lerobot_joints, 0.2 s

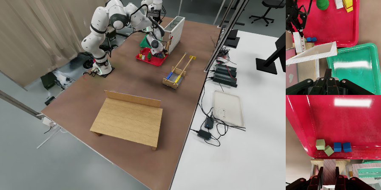R joints 8 38 36 -114 76 160 51, 457 -10 89, -3 76 -64, -100 -4 -1, 25. L joints -16 0 -40 -119 1 119 36, 315 79 284, 1 0 -100, -100 4 -1, 0. Camera 846 -1158 864, -30 51 -81, 87 48 -2
{"right_j1.pos": 7.8, "right_j2.pos": 37.8, "right_j3.pos": 36.5, "right_j4.pos": -114.3, "right_j5.pos": 75.6, "right_j6.pos": 160.0, "right_j7.pos": 50.8, "right_grip.pos": 28, "left_j1.pos": -16.2, "left_j2.pos": -0.3, "left_j3.pos": -40.2, "left_j4.pos": -119.4, "left_j5.pos": 1.1, "left_j6.pos": 119.1, "left_j7.pos": 36.1, "left_grip.pos": 0}

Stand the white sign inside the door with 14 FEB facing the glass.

{"right_j1.pos": 7.9, "right_j2.pos": 37.6, "right_j3.pos": 36.8, "right_j4.pos": -114.0, "right_j5.pos": 74.9, "right_j6.pos": 160.3, "right_j7.pos": 52.7, "right_grip.pos": 0, "left_j1.pos": -16.2, "left_j2.pos": -0.3, "left_j3.pos": -40.2, "left_j4.pos": -119.4, "left_j5.pos": 1.1, "left_j6.pos": 119.1, "left_j7.pos": 36.1, "left_grip.pos": 0}
